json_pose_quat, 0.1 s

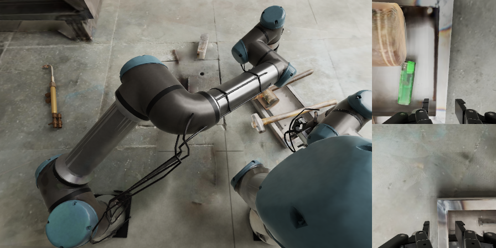R 294 -444 46, 0 0 -100, 89 46 0, 41. L 669 -369 47, 16 -31 -94, 89 46 0, 41. Camera 74 -6 754, 37 2 -93, 2 -100 -2
{"right": {"position": [0.294, -0.444, 0.046], "rotation": [0.001, -0.521, -0.854, -0.001], "gripper": 0.041}, "left": {"position": [0.669, -0.369, 0.047], "rotation": [0.150, 0.513, 0.840, -0.093], "gripper": 0.041}}

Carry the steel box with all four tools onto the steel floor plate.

{"right": {"position": [0.294, -0.443, 0.022], "rotation": [0.001, -0.520, -0.854, -0.001]}, "left": {"position": [0.669, -0.369, 0.024], "rotation": [0.150, 0.512, 0.840, -0.093], "gripper": 0.040}}
